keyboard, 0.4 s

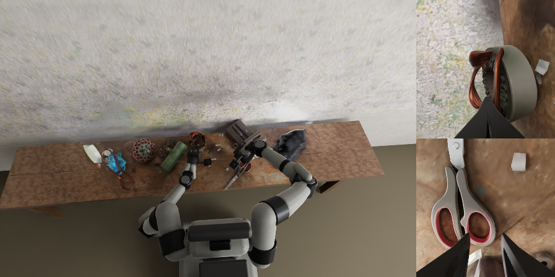R 162 1261 543, -7 100 -4, -76 -3 64, 34. L -97 1240 628, 20 21 96, -12 97 -19, 0. Camera 1309, -2 88 48, 100 2 0

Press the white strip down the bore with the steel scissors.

R> d14 f7 s6 q3 l1
